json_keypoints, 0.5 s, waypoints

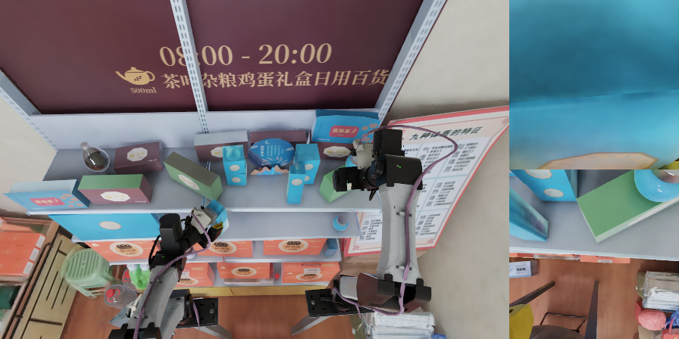R 273 -295 565, 45 0 -89, 1 -100 0, 94. L 263 142 389, 66 -63 -41, -72 -69 -9, 45. Camera -124 15 1244, 56 -2 -83, -7 -100 -2
{"right": {"points": [218.9, -295.7, 672.2, 272.8, -238.0, 565.3, 274.1, -352.4, 565.4]}, "left": {"points": [184.7, 217.8, 438.7, 239.8, 119.3, 386.4, 286.9, 164.5, 392.0]}}

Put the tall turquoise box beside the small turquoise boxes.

{"right": {"points": [218.8, -295.6, 672.2, 272.7, -237.9, 565.3, 274.0, -352.3, 565.4]}, "left": {"points": [224.7, 100.5, 528.1, 314.5, 41.9, 469.1, 330.9, 88.0, 468.5]}}
